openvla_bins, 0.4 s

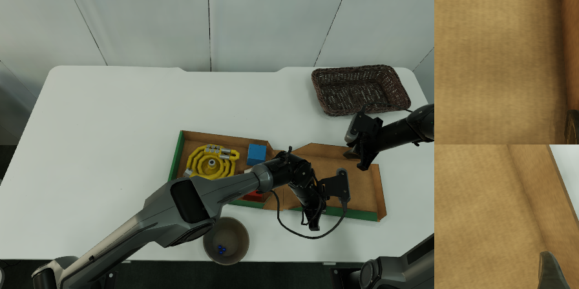R 388 15 767, -28 28 92, 48 -79 38, 31. L 281 177 715, 53 56 64, -14 80 -58, 2. Camera 750, 0 -49 -87

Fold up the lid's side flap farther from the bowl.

134 110 107 123 129 140 76 129 127 128 128 128 128 0
